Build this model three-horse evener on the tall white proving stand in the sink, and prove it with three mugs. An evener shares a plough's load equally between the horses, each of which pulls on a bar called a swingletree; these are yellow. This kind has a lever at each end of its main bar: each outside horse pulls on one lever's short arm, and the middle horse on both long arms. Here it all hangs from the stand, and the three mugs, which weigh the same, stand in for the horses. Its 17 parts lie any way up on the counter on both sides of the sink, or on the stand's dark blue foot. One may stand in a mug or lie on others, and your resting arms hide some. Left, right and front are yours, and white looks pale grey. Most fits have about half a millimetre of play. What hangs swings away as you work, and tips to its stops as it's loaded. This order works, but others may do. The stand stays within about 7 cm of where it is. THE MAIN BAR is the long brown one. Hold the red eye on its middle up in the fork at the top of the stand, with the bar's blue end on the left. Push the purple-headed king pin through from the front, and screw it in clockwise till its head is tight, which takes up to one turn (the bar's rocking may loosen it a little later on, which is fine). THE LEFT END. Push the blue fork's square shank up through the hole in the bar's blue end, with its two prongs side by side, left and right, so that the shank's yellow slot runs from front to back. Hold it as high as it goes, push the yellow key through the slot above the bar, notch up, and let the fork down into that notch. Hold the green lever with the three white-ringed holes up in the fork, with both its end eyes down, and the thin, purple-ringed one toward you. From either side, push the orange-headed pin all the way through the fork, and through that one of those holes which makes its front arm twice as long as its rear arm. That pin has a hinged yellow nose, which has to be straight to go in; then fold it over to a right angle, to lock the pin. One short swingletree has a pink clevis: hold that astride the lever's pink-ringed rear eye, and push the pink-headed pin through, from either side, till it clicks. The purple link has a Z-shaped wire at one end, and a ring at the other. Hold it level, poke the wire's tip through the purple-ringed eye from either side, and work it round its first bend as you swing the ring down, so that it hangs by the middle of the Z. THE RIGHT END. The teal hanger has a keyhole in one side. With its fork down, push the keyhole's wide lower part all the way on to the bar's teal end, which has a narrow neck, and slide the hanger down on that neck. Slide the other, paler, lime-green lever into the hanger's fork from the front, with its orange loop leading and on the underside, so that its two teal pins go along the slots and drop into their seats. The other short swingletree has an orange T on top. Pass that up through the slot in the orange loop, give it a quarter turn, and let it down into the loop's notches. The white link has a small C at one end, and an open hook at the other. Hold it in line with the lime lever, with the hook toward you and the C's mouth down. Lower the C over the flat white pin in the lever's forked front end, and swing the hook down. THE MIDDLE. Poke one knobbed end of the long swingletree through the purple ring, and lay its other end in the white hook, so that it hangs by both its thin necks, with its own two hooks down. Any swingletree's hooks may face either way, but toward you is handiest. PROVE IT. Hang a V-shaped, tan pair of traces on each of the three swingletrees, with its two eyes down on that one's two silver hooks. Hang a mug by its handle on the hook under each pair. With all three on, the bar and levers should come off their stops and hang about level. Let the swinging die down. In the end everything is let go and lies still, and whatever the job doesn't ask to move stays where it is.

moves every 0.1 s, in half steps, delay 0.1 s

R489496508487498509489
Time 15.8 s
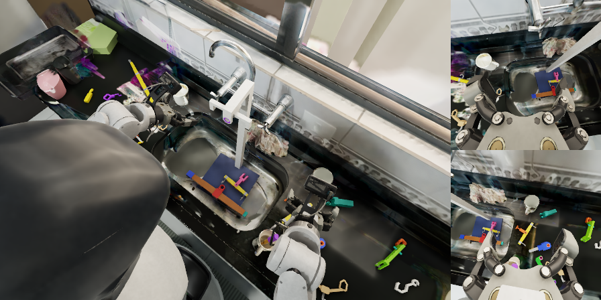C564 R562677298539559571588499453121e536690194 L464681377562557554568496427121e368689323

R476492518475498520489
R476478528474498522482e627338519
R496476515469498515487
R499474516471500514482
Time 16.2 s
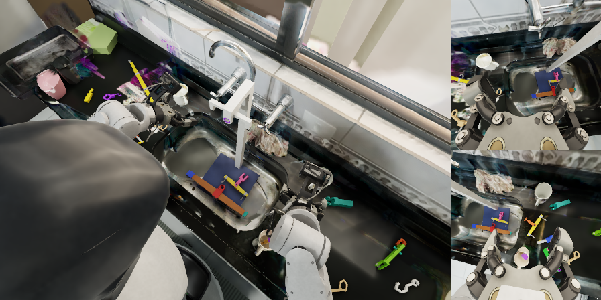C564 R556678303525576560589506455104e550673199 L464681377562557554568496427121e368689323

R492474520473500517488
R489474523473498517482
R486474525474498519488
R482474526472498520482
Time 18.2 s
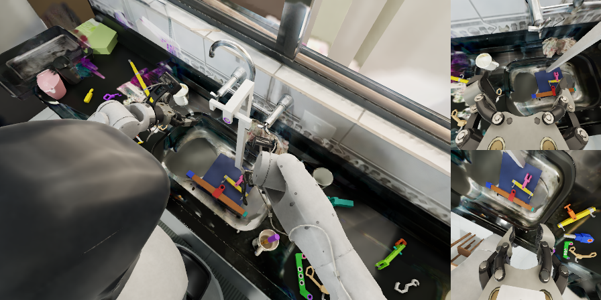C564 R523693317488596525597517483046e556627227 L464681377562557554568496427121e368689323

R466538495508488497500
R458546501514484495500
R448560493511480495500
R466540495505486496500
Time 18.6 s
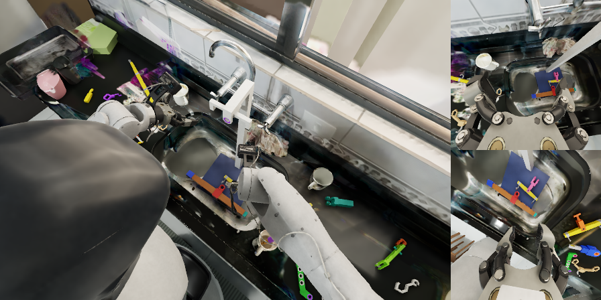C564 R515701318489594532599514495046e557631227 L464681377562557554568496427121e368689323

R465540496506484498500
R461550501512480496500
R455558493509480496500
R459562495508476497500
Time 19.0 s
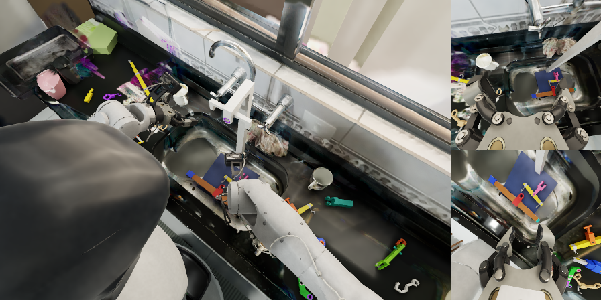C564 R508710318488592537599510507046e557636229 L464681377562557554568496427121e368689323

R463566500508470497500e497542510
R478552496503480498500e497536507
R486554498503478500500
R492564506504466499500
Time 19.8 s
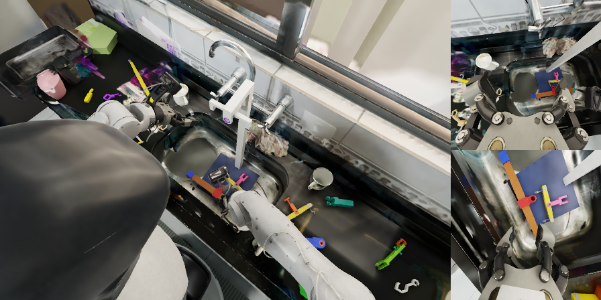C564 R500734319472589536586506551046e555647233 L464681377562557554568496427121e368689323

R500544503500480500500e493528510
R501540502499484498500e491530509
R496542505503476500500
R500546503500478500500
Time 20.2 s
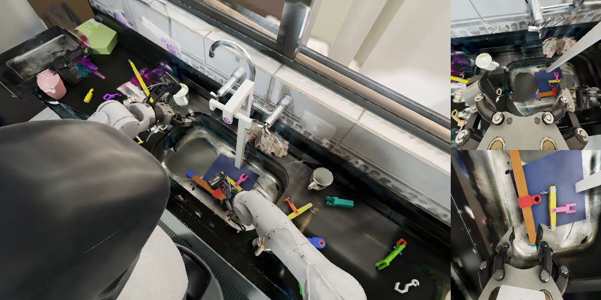C564 R500744320467589531575505566046e553652236 L464681377562557554568496427121e368689323

R501528502499488498500
R498522504500490500500
R497522502500488500500
R500524500500490500500
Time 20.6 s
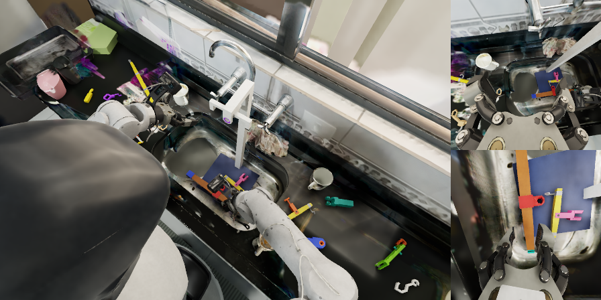C564 R500750321464589527567505574046e551654239 L464681377562557554568496427121e368689323

R498520501500490500500
R498518501500492500500
R498516501502492499500
R498514501500492500500
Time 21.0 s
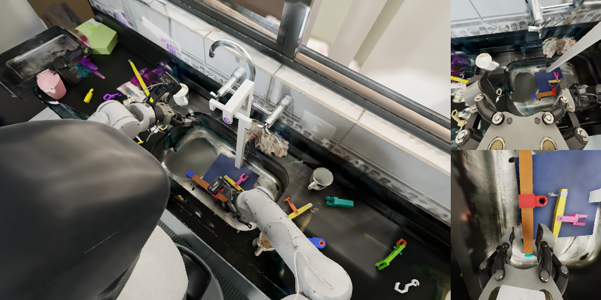C564 R500753321462589526562504578046e550656241 L464681377562557554568496427121e368689323

R497514500500492500500
R498512501
R499508498
hold
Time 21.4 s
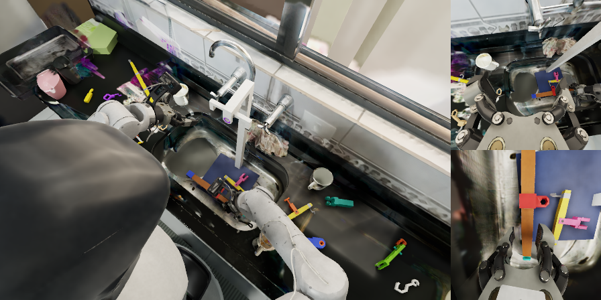C564 R500756321461589524559504580046e549657242 L464681377562557554568496427121e368689323

hold
hold
R492518506
R488536514
R485536511
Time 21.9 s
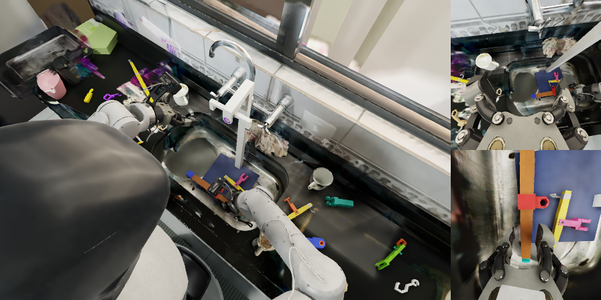C564 R499758322461589525559504580046e548658243 L464681377562557554568496427121e368689323

R487528507
R491516504
R494510502
R498504501500498500477
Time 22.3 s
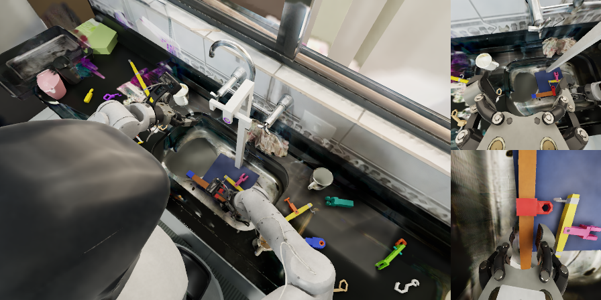C564 R497763323461589524559504581046e545662246 L464681377562557554568496427121e368689323

R501502502500500500477
R501500502500500500486
R500500500500500500493
R500500500500500500493
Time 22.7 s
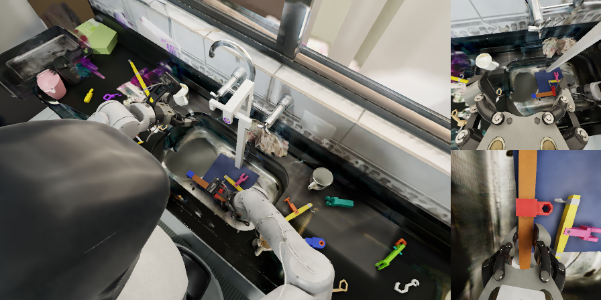C564 R497763324461589524559504581030e545662246 L464681377562557554568496427121e368689323

R500500500500500500493
R500500500500500500470
hold
hold
hold
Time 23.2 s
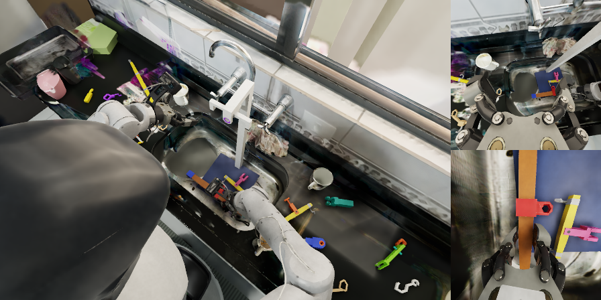C564 R497763324461589524559504581030e545661246 L464681377562557554568496427121e368689323

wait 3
R495480496
R491460491
R491446491
R495444494
R499466498
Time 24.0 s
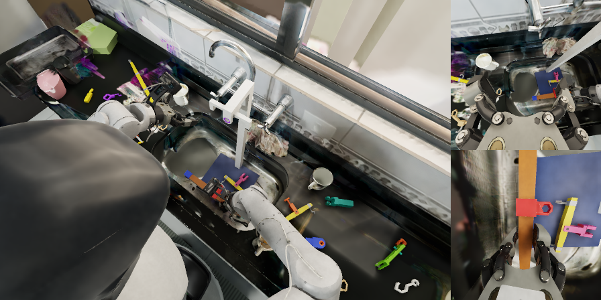C564 R495756321461589523558505581030e547658244 L464681377562557554568496427121e368689323

R502486503e505502489
R502496503e501508492
hold
hold
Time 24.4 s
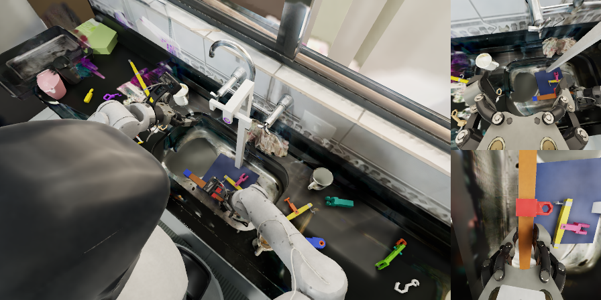C564 R495754321461589524559504581030e549657242 L464681377562557554568496427121e368689323

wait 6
R511472502516502498490
R521446505529504496490
R528432504535506497490 Le477476516
R530430503536506499490 Le471468521
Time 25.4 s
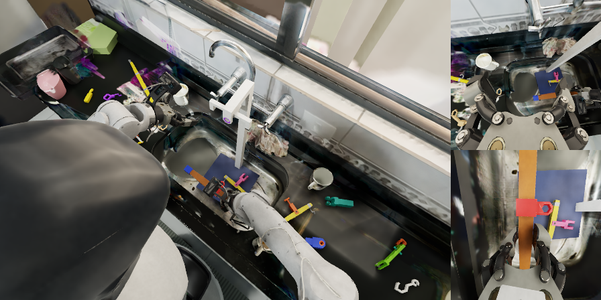C564 R497746322463585537560491580030e552655236 L464681377562557554568495427121e367689323

R528432502536506499490
R530434503535508497490
R528434502535508497490e514500428 Le476470518
R528434502536506499490e510504429 Le469462522
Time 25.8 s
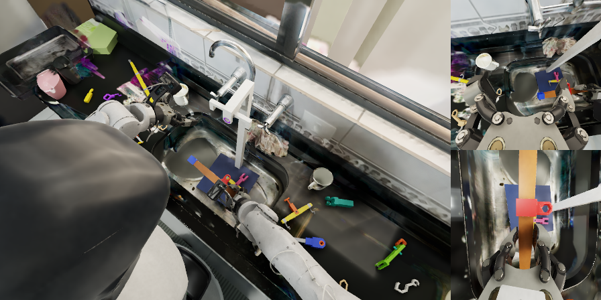C564 R503732323467573560562469572030e557652222 L464681377562557554568495426121e364686326

R528434502534506500490
R528436502533508498490
R528434504536508499490
R527434503536506499490 Le476466518
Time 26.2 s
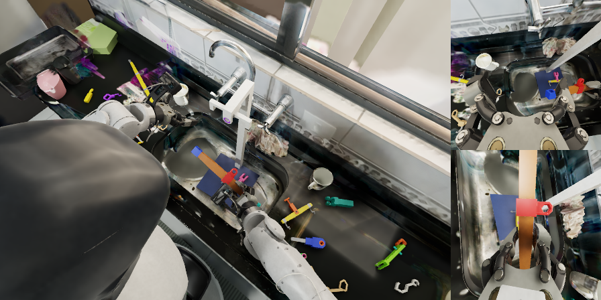C564 R508718323471555578564451559030e559652210 L464681377562557554568496426121e361683327

R528438502535506497490 L515516477494512495474e471480501
R528438502533506498490 L527530456490526493474
R517462500519504499490 L519528464490518493483
R517462500520504498490e495510476 L518528467489516491471
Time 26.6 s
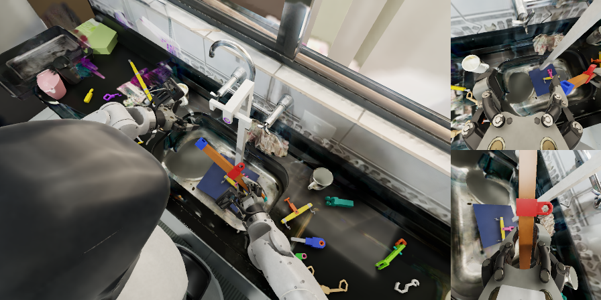C564 R513705323474536590565438544030e558652202 L468684371570556545559491420097e358682326

R520446503530504498490e494514475 L528534453486526488474
R518462502522504499490 L518528467489518491484
R509490499506502501490 L518528467487516492471
L528532453486524488473
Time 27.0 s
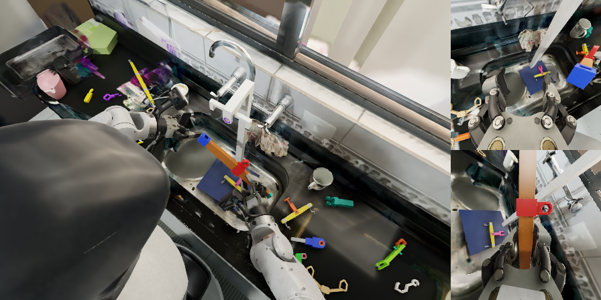C564 R515698323477523595565431533030e558653199 L473689364579554529545482412065e357685321

L518526467489516491484
L510528466486514491484
L512532449481522484486
L505540445473520480492
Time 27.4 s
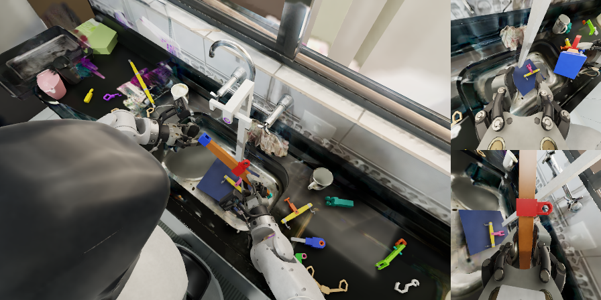C564 R516698323477523595565431532030e558653198 L477694355586549512528472408035e356687316

L497538448472516478500
L506522454475516476500
L521506458477518475500
L537486466484518475500
